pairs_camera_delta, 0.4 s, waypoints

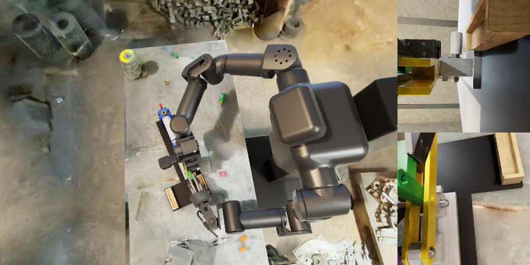R -23 169 1133, 13 52 85, -29 -79 53, 9. L -31 209 1091, -41 -77 48, -91 41 -12, 14. Camera 1220, 0 -31 -95

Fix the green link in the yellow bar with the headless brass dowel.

R: position x=-1 y=+0 z=+0 rotation rx=-0.2 ry=-0.4 rz=+0.1 grip=+15 | L: position x=+1 y=-1 z=+0 rotation rx=+0.4 ry=-0.6 rz=+0.6 grip=-14
